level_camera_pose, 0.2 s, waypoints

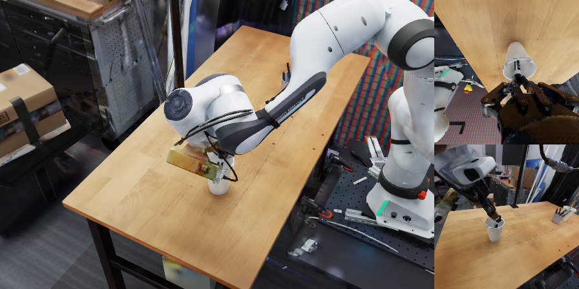R 8 849 869, 26 85 45, -87 0 49, 18. Camera 989, 0 69 73, 100 0 0
R502712467526585545413500549018

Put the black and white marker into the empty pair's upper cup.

R502712467526585545413500549004
